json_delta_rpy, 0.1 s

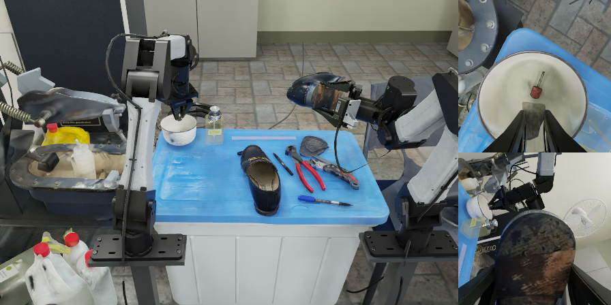R 289 -136 242, 44 89 9, 19 -19 96, 64. L 467 254 95, 18 10 -98, 50 -87 0, 19. Camera -613 120 702, 82 -2 -57, -2 -100 0

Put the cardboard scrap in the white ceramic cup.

{"right": {"position": {"x": -18.6, "y": 20.6, "z": 0.6}, "rotation": {"roll": 0.1, "pitch": 0.1, "yaw": 4.6}, "grip": 0.25}, "left": {"position": {"x": -0.2, "y": 1.5, "z": -9.3}, "rotation": {"roll": 0.2, "pitch": 0.3, "yaw": 0.3}, "grip": 0.00}}
